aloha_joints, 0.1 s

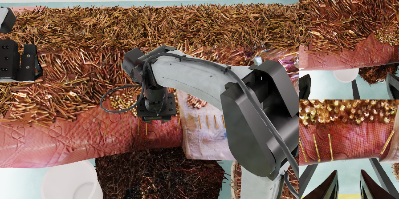R joints 37 112 83 -63 1 36, 285 -20 71, -1 -3 -100, 1 -100 3, 30. L joints 13 78 98 -84 6 12, 274 276 313, 44 -1 -90, -1 -100 0, 98. Camera -30 6 671, 54 -1 -84, -2 -100 0
[0.232, 1.358, 1.704, -1.473, 0.108, 0.216, 1.00, 0.644, 1.950, 1.441, -1.092, 0.025, 0.635, 0.31]

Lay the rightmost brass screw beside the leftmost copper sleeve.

[0.232, 1.358, 1.704, -1.473, 0.108, 0.216, 1.00, 0.665, 1.996, 1.471, -1.046, 0.005, 0.674, 0.30]
